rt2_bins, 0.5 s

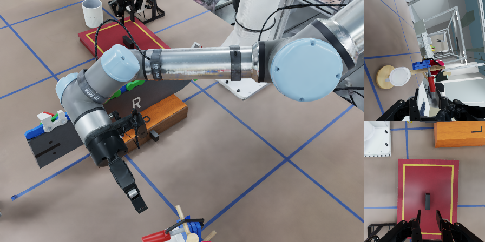R 291 -353 153, 1 0 -100, 100 -7 1, 41. L 745 340 258, 11 95 -28, 25 24 94, 44. Camera 936 621 904, -47 -46 -75, -75 66 7

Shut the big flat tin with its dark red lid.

1 128 128 128 128 128 128 136 128 128 128 128 128 128 127
